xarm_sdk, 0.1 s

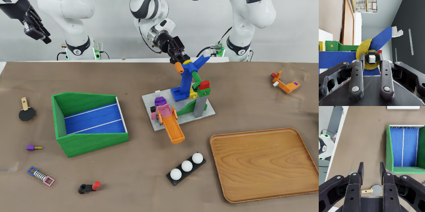R 350 -394 340, -10 32 -94, 95 30 0, 30. L 294 99 172, 82 57 2, -3 1 100, 31. Camera 1030 -45 896, -58 3 -82, 2 100 2
right.set_servo_cartesian([350.1, -393.7, 339.8, -179.8, -19.6, 107.6])
right.set_gripper_position(294)
left.set_servo_cartesian([293.5, 98.7, 172.0, 89.1, 1.3, 124.8])
left.set_gripper_position(301)

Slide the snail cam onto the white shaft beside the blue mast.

right.set_servo_cartesian([352.1, -393.0, 338.6, -179.8, -19.6, 107.5])
right.set_gripper_position(291)
left.set_servo_cartesian([292.7, 97.6, 172.1, 89.1, 1.3, 124.9])
left.set_gripper_position(369)
